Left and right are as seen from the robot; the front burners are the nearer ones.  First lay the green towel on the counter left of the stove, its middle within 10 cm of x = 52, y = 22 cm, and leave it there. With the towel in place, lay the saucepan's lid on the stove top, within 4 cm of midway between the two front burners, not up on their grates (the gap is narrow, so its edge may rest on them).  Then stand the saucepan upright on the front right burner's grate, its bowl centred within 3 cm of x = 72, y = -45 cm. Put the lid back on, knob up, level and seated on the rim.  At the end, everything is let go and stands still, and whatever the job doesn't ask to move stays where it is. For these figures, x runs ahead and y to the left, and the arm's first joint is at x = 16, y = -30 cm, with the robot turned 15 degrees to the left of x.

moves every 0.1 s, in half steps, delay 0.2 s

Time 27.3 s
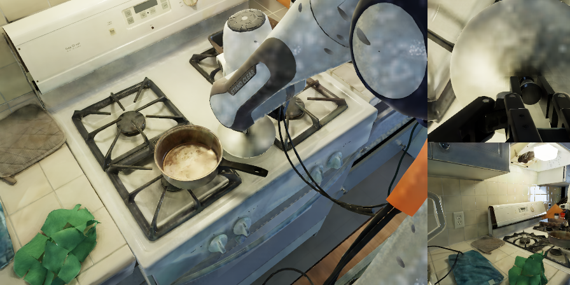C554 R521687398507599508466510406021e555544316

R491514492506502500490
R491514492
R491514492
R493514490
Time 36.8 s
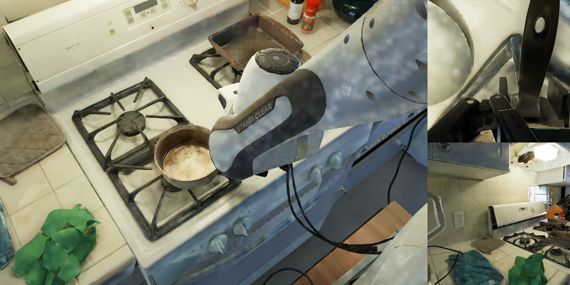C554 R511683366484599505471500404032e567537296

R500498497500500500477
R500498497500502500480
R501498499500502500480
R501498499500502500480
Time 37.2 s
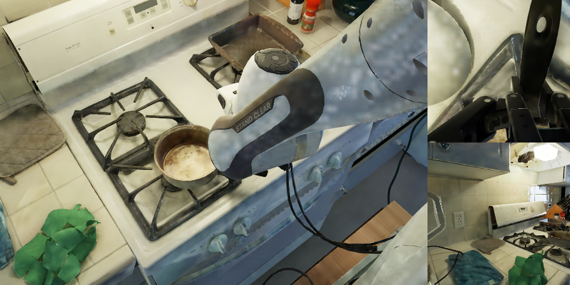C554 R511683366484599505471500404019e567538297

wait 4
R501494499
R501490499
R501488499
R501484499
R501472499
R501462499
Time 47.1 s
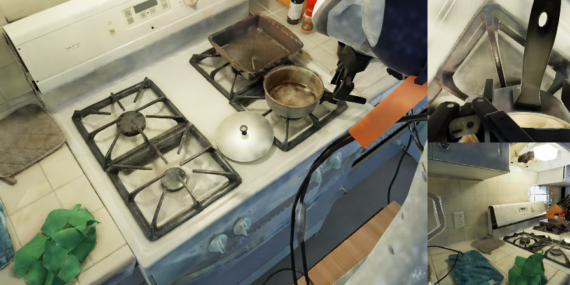C554 R579675422487599505474502404074e564545322

R407468443491506494500
R434490450491506494500
R434498453491506492500
R434498458494506492500
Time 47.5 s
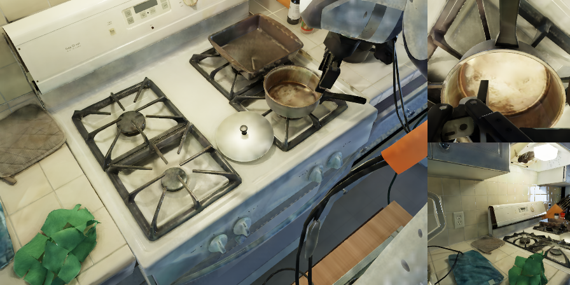C554 R565667417488599504473501404074e567541313

R423496458496506490500
R437494467497506492500
R436494468498506490500
R435494467498508490500
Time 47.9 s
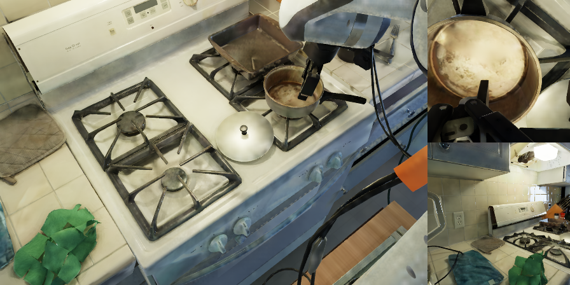C554 R553667412491600502473499404074e567540310

R426496464498508490500
R442496471500506492500
R442496471500506492500
R446496472500508492500
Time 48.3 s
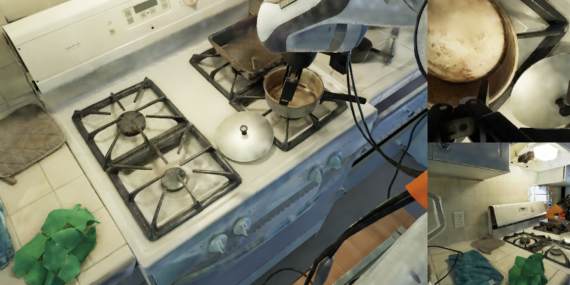C554 R542667408493600501472499404074e566540308

R446496472498508490500
R450496474498506490500
R464496479500506492500
R476496482500506492500
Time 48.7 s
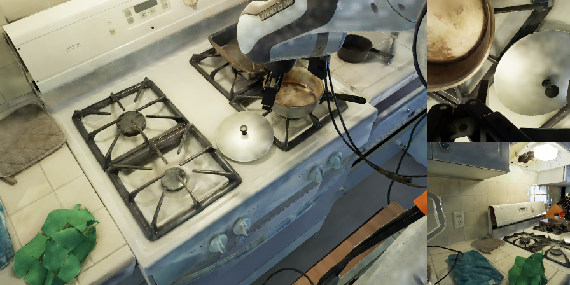C554 R532667405495600500471499404074e565540307

R484496485500506492500
R486496486500506492500
R487496487499506493500
R487496487499506493500
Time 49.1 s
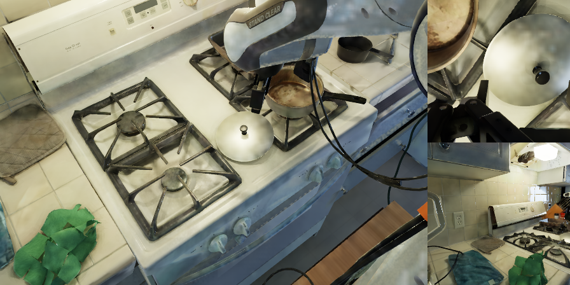C554 R528667403496600500471499404074e564540307

R490496487499506493500
R490496487499506493500
R494496489499506493500
R500496492499504493500
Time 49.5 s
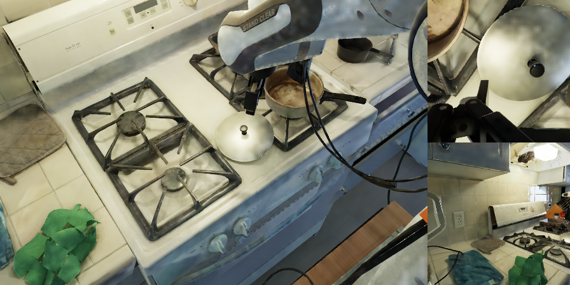C554 R525667402496600500470499405074e563540307

R504496493500504492500
R507496496500504492500
R507496496499506493500
R507496496499506493500
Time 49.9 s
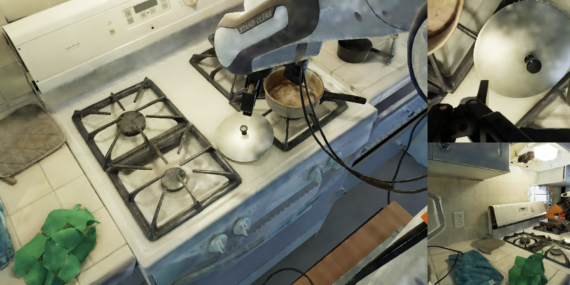C554 R524667401497600501471500404074e563540307

R506496494497504494500
R507496496499504496500
R504494499
R504494501
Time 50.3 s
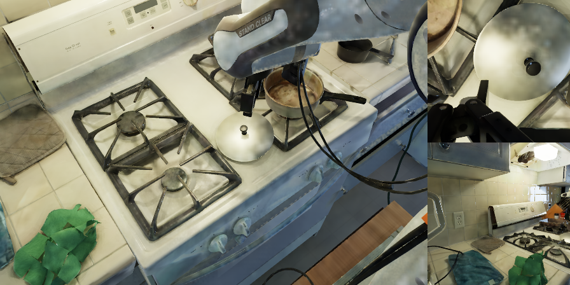C554 R524668401499600500469500405074e563540306

R501496501
hold
hold
hold
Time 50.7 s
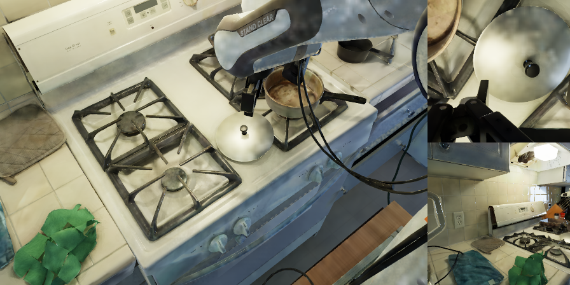C554 R525667400500600500468500405074e563540306

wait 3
R491522494504500493500
R484544487507500487500
R474572481513500481500
R467594476515500479500
R470586479514498483500
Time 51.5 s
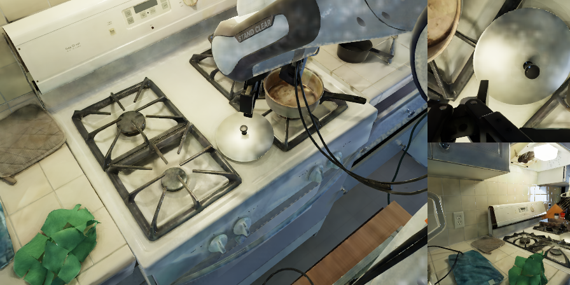C554 R524669399505600502468504405074e561540307

R480582486510498490500
R490576496507500496500
R500566503
R503558506
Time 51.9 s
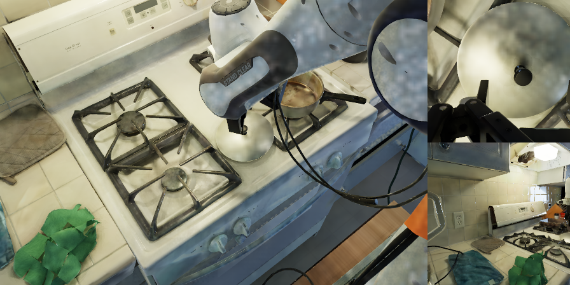C554 R520680396514599507469511405074e555542310

R501546504
R501536504
R500528503
R500524503
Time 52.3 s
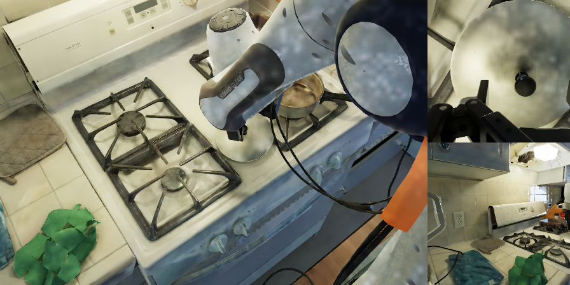C554 R520686397515599508469512406074e551544313

R500520503
R500516503
R501516501501500504460
R499514501501500504460
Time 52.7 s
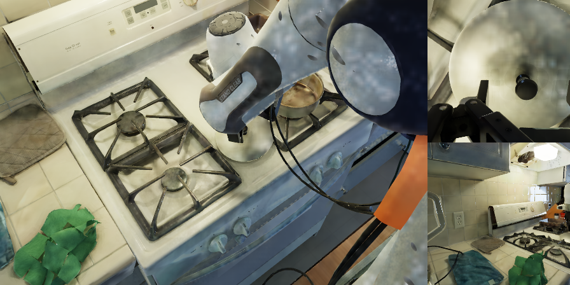C554 R520687397515598508470512406074e550544314

R501514499501500504460
R499510496500500503460
R499506496500500503460
R497502497499500501460
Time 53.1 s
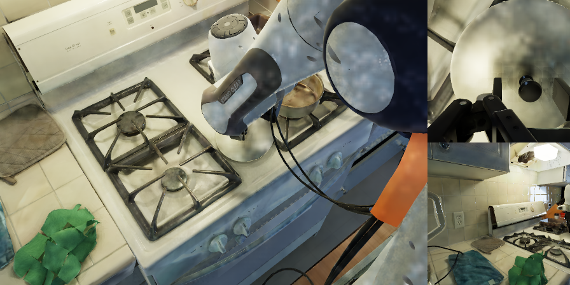C554 R521689397514599509469513406042e550545315

R497498497499500501468
R499498499499500501477
R499498499499500501478
R500498500500498500478
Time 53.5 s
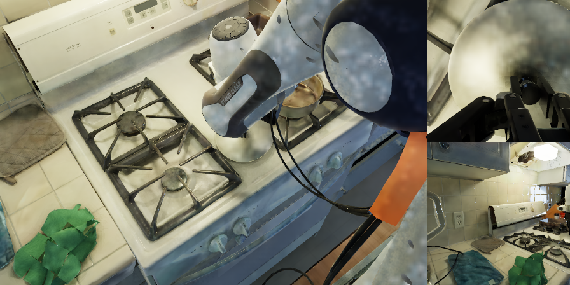C554 R520689397514599509469513406022e550545315

hold
hold
hold
hold
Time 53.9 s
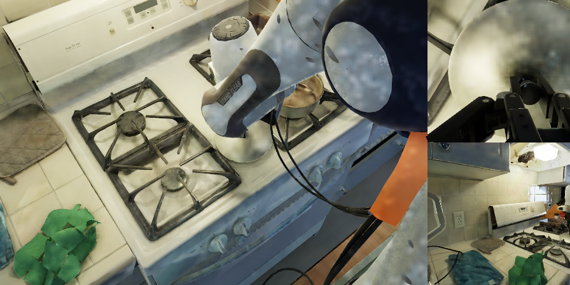C554 R520689397513599509469512406022e550545315

R500476500497500503490
R499454499496500507490
R497420497493500510490
R497390494489500514490
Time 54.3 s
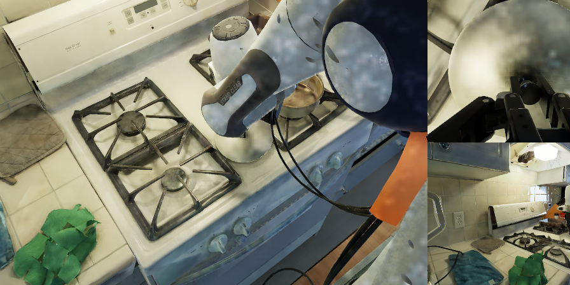C554 R520689397512599509469512406022e552544314

R504372499487500516490
R513366504486500517490
R520388508489500514490
R524410512490502513490
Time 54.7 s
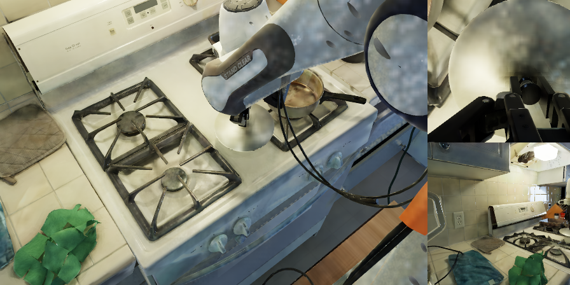C554 R520674398505600504469506405022e558541309

R518446507493502507490
R510472501494500503490
R501488499
R496494496
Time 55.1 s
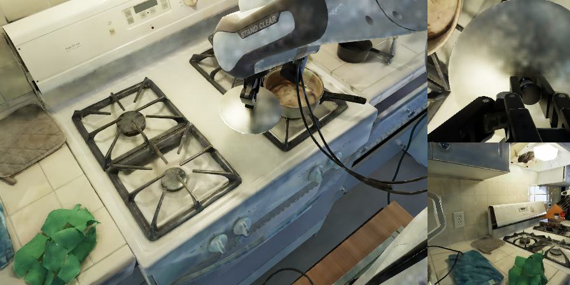C554 R524664400500600502469502405022e565539304

R496494496
R497494497
R496492499
R496494501
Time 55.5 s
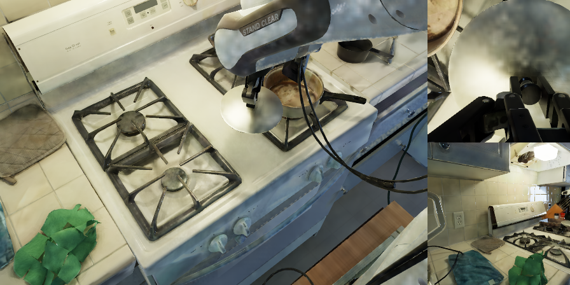C554 R524664400500600501469501405022e565539304

R496496501
hold
hold
hold
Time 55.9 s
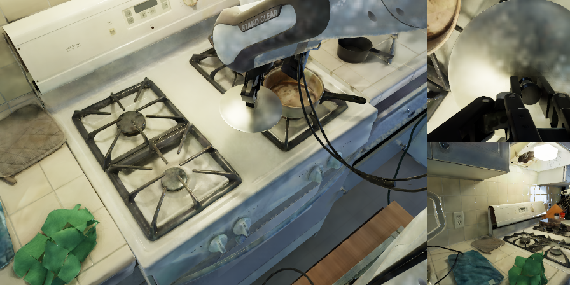C554 R523663400500600500469500405022e565539304

hold
hold
hold
hold
hold
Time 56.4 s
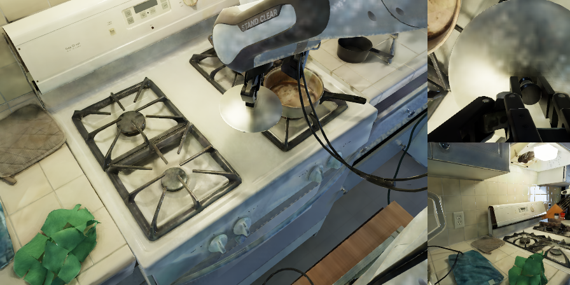C554 R523663400500600500469500405022e565539304

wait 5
R521500521
R543500539
R562502557
R573502568
R577504573499500499490
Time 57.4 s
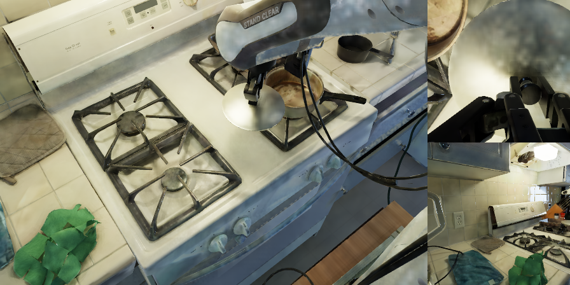C554 R527663403500600500468500405022e565539306

R557504553
R554504553
R556504554
R566504561
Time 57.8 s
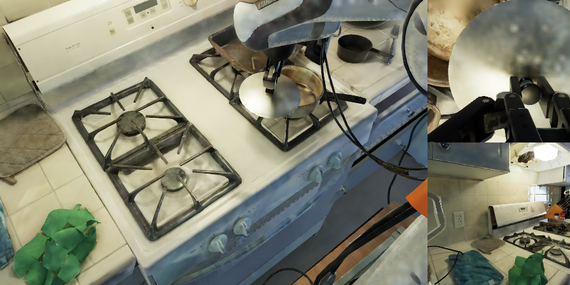C554 R538663412500600501468501405022e563541310

R554504550
R559506552497498497490
R554508550
R552508550
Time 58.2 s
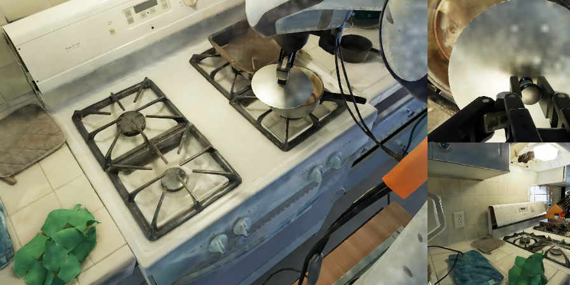C554 R546663420500600501468501405022e561542315

R540508539
R531518531
R523524522
R517524514
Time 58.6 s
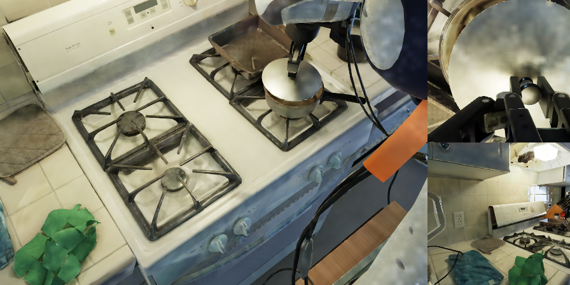C554 R552664426501600500468501405022e560544319

R514526511
R509526508
R506524508
R506522508
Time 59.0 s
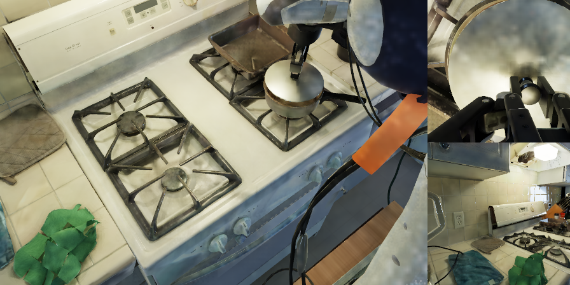C554 R554667427502600499468499405022e558546322

R504522510
R504522510
R504518510
R504516510
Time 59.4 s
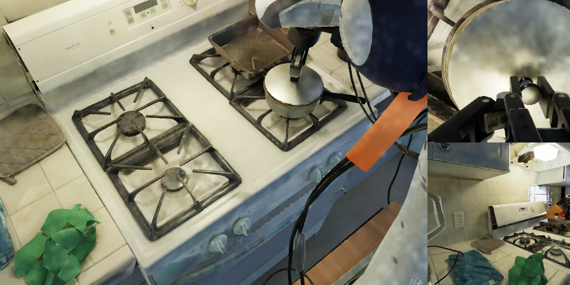C554 R554670427502600498468499405022e557547323

R503514508
R503510508
R503508508
R504506507
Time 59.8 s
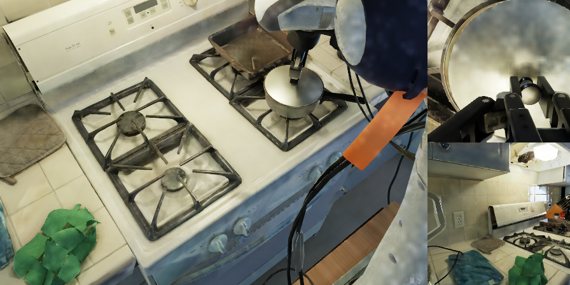C554 R554672427502600498468499405022e557547324

R504506507
R503504506
R501504501
hold
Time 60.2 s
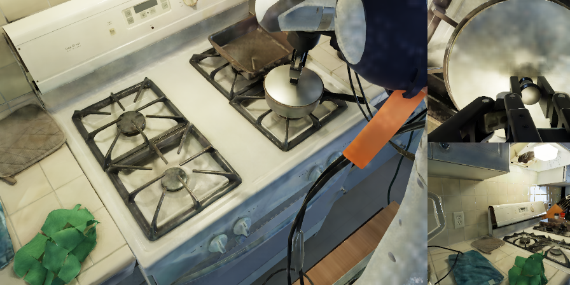C554 R555672428501600499468499405022e557548325

hold
hold
hold
hold
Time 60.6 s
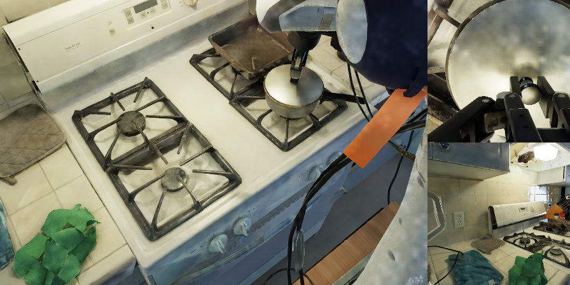C554 R555672428501600500469500405022e557548325

R500502497
R501502496
R501502496
R501502496
R501502496500500500528
R500502497500500500528
R501502496500500500528
R500500497500500500519
R499496501500500500510
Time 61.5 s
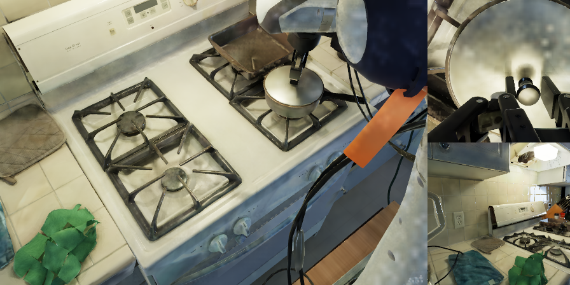C554 R555673428501600500469500405039e557548325

R499494501
R499494501
R499494501
R499494501
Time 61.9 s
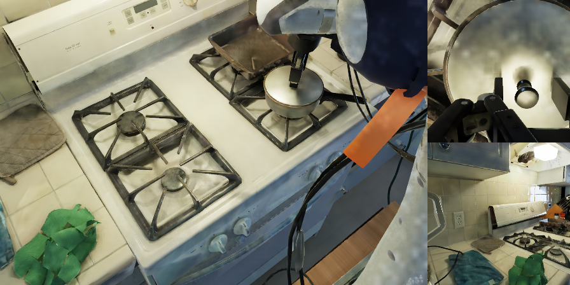C554 R555673428501600500469500405049e557548325

R499494501
R499494501
R499496501
hold
R500472500
R500448500
R511412494499500499520
